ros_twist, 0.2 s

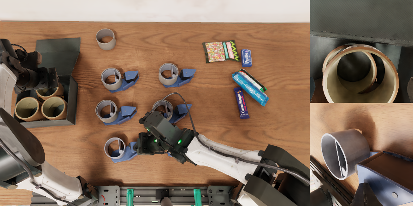R 162 97 64, -5 70 -71, 4 -71 -71, 0. L 390 434 114, 31 5 -95, 18 -98 1, 94. Camera 77 38 777, 33 -1 -94, -1 -100 1

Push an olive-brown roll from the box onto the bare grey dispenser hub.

right_twist: {linear: {x: 0.000, y: 0.000, z: 0.000}, angular: {x: 0.00, y: 0.00, z: 0.00}}
right_gripper: {position: 0.000}
left_twist: {linear: {x: 0.002, y: 0.004, z: -0.011}, angular: {x: 0.04, y: -0.01, z: -0.04}}
left_gripper: {position: 0.095}
